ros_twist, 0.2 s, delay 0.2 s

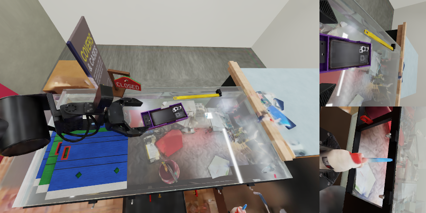R 3 -286 97, 74 14 -65, 19 -98 0, 32. L 368 29 231, 21 -85 -47, -97 -24 0, 103. Camera 164 26 656, 50 -10 -86, -8 -99 7

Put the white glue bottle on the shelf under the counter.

right_twist: {linear: {x: -0.006, y: 0.016, z: -0.032}, angular: {x: 0.00, y: 0.00, z: 0.00}}
right_gripper: {position: 0.021}
left_twist: {linear: {x: 0.004, y: -0.002, z: 0.006}, angular: {x: -0.02, y: -0.01, z: 0.00}}
left_gripper: {position: 0.103}
